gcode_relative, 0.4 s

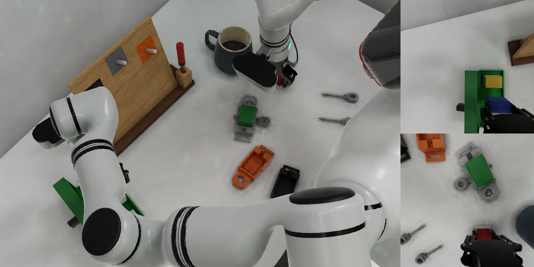R 334 -224 17, 0 -26 -97, 100 0 0, 34. L 389 254 79, -2 1 -100, -16 -99 -1, 48. Camera -31 463 1079, 33 -37 -87, -75 -66 0

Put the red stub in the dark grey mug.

T1 G91 G1 X3.1 Y0.0 Z55.0 A3.7 B-1.2 C0.1 S22.4
T2 G91 G1 X0.0 Y0.0 Z0.0 A0.0 B0.0 C0.0 S35.6
